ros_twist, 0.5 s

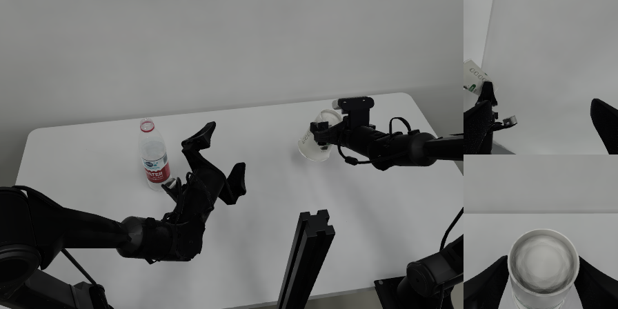R 379 -211 169, 84 22 -50, 17 -98 -14, 64. L 251 52 269, 89 -46 -5, 29 48 83, 99. Camera -235 102 834, 64 -9 -77, -13 -99 0

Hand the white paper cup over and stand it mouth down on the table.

right_twist: {linear: {x: -0.014, y: -0.055, z: -0.075}, angular: {x: -0.23, y: 0.14, z: -0.03}}
right_gripper: {position: 0.062}
left_twist: {linear: {x: 0.000, y: 0.000, z: 0.000}, angular: {x: 0.00, y: 0.00, z: 0.00}}
left_gripper: {position: 0.100}
